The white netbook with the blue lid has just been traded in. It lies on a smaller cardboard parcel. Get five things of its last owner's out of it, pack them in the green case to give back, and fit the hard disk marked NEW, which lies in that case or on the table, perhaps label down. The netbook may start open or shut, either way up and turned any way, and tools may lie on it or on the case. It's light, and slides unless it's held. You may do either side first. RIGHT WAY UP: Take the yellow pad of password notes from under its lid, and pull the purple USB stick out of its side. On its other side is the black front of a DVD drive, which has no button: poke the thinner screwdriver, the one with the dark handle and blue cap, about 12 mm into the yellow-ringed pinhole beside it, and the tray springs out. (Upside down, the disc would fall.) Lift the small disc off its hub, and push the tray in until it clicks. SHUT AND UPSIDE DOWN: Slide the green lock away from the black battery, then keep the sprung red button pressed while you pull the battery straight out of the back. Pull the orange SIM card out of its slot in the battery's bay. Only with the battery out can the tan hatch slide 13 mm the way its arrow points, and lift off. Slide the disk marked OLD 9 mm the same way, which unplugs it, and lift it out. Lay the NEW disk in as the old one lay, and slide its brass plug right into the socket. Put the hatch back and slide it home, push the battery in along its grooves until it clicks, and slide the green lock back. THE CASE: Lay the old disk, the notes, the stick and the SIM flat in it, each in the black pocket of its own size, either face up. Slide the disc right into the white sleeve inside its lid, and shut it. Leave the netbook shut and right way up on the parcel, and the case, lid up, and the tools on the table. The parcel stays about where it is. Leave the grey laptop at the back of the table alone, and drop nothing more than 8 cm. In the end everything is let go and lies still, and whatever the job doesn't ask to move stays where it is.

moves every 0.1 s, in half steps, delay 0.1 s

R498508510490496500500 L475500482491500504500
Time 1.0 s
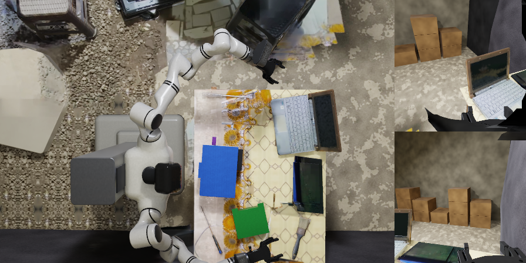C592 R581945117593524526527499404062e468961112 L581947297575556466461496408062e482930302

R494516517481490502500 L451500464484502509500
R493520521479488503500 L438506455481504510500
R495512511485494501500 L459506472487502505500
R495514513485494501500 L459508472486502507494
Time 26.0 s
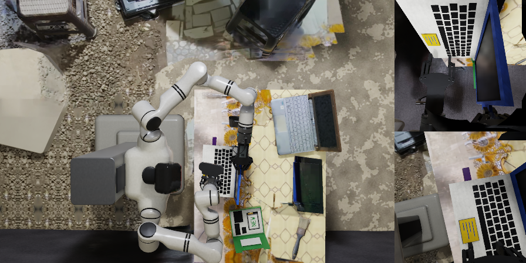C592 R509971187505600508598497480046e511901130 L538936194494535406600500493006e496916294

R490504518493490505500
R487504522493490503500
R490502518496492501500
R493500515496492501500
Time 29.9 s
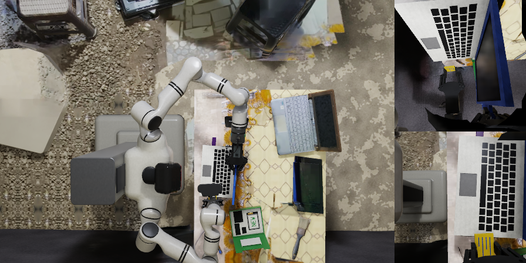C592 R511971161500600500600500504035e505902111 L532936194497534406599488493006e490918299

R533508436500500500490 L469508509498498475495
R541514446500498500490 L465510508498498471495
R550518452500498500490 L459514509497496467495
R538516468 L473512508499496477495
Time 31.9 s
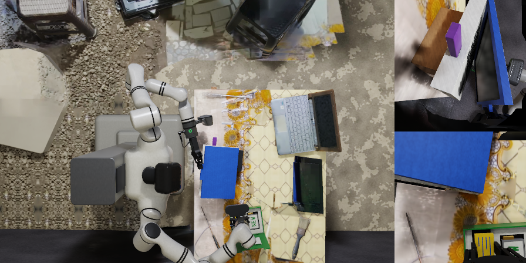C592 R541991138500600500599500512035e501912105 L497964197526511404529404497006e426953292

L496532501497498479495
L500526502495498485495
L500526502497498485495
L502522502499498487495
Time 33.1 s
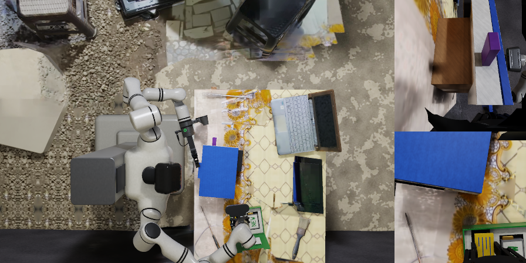C592 R542991138500600500599500512035e501913105 L495977197528500404499400500006e422960279

L503502503
L503502503
L503502503
L503502503
L503502503
L503502503
L503502503
L503502503
L504502501
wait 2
R501518496502498500490 L502502500500500500515
R502536492502496500490 L502502500500500500515
R500536492 L502500500500500500512
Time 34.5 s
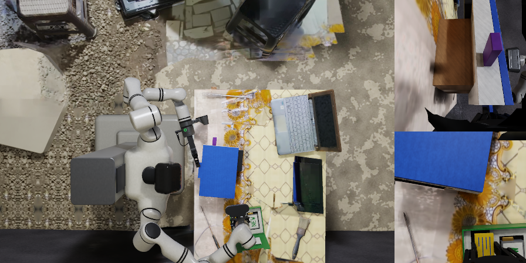C592 R542993137501600501599499514035e501913104 L495978197528500404500400500012e422960279

R498526498 L497496497
R500512502500500500514 L492498517
R498504500500500502509 L486498536
R500500500500500500506 L486502542500488500537
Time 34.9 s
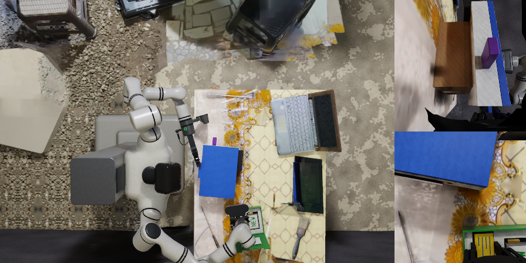C592 R542997137500600501599499514037e500916104 L496977198528500404499400500019e423960279

L487502538500474502537
R496480499 L495504530500466502526
R498458498 L505506522498462502507
R484448482500496500484 L509506516498464502500
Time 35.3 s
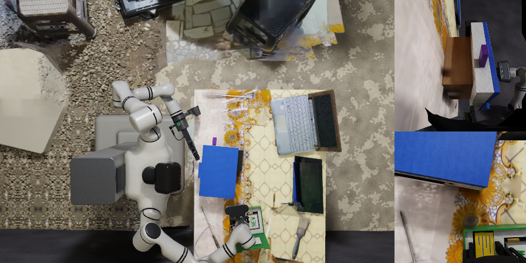C592 R542995137500600501599500514044e499915103 L495979207546501411499400499055e411955274

R469450466502494500484 L507504514498468502500
R464464459502496502489 L506502510498476500500
R461476454502496502491 L506502510498476500500
R452484450503492503493 L508502512498474502500e472476463
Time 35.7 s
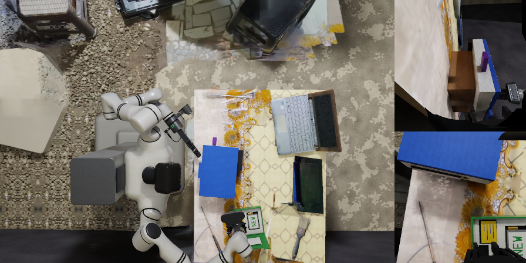C592 R536986131500600503598500518027e495910097 L496980210563500423499400499055e402951262

R449488445503494503500 L507502514498474502500e474474469
R449500445507492504500 L502502509500486502500
R450512448509488504500
R452516450507490504500 L500496498
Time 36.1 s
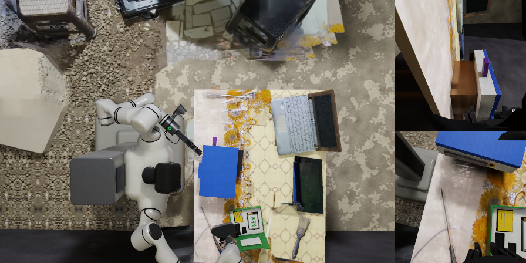C592 R527985122498600508597500526022e485909088 L497982212573501432501400499055e398947256

R470510471506494501500 L498494498e498496518
R477510476504494501500e471514485 L498494498e499496522
R478512479506492501500e474516488 L497496497
R474516478505494503500 L497496495
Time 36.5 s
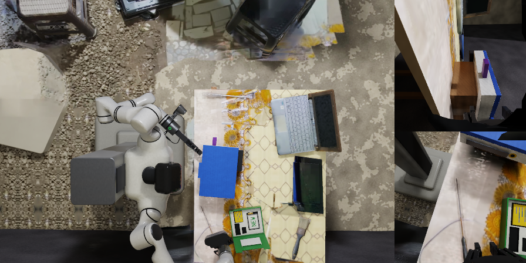C592 R521987115497599512595499532022e477910083 L498981212574501432501400500055e397947258

R479512483503496503500 L497496495
R485508486503496503500 L498496498
R488506489504496501500 L498496498e500498516
R490506490 L498496498e500496518
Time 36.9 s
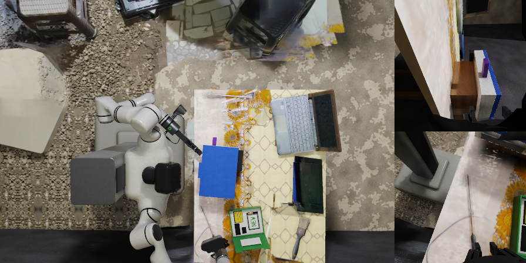C592 R518990112494599514593500536022e474912081 L498981212574501432501400499055e397946259

R490506491502496500500 L497498497
R490504491 L497496497
R492504492502498502500 L497496495
R495502495 L497496497
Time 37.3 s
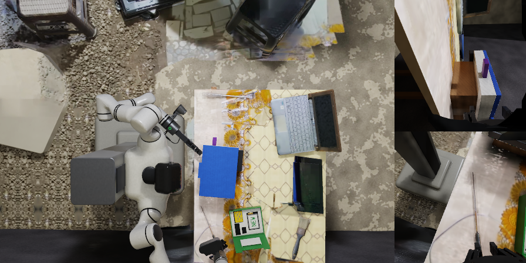C592 R516991110494599516592500538022e471912080 L498981212574501432501400499055e397946261

R496500499 L498496498
R496500501 L498496498
L497496497
L497496497
L498496498
L498496498
L498496498
L498496498
L497496497
L498496498
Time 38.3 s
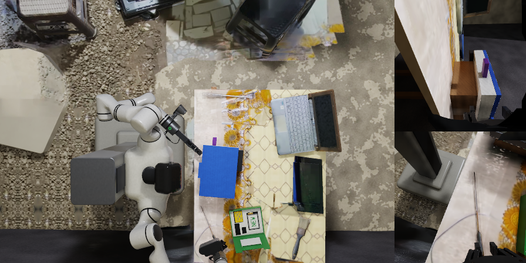C592 R515991110493598516592500538022e471913080 L498981212573501432501400500055e397946261

L498496498
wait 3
R501524496 L509498486
R499550494500498498500 L520498476
R500544498 L524498475
R500526502 L521498480
R503516505 L521498480
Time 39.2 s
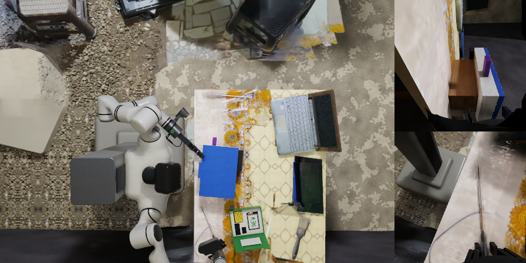C592 R515998109493599516592500539022e470916080 L501981208573501432501400500055e399948260

R500516502 L521498480e512512511
R502510502500500500493 L515496489498500498466e508508518
R502506502500500500493 L504498499500500498466
R503504503500500500481 L500502500500500500476
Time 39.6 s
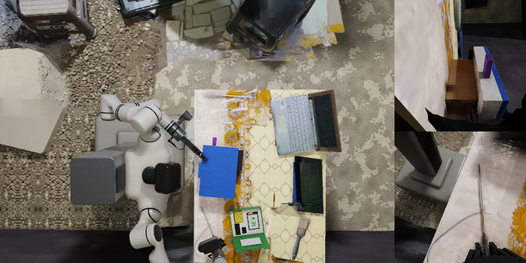C592 R514999109493598516592500539020e470917081 L504980205573500432500400500045e400949261

R504502501500500500484 L498500498500500500487
R506500501500500498489 L498500500500500500487
R504500501500500498489 L500500500500502500487
R504500501500500498489
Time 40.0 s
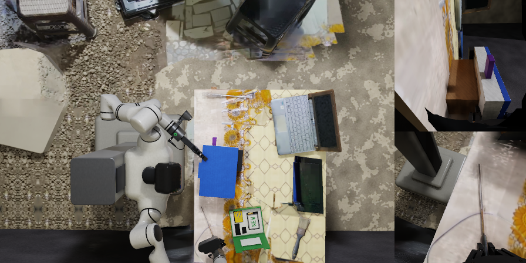C592 R514999109493598516592501539012e470917081 L504981205573500432500400500035e400949261

R504478501
R504456501
R510446500500510498490
R514452501501520496490
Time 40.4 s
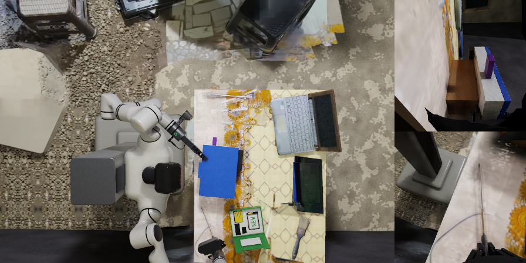C592 R514996109493598516593500537012e469915080 L504981206573500432500400500035e400949262

R512470503499514496490
R510480502499520494490
R512480503501530494490 Le501496515
R510486500501518496490 Le500496516
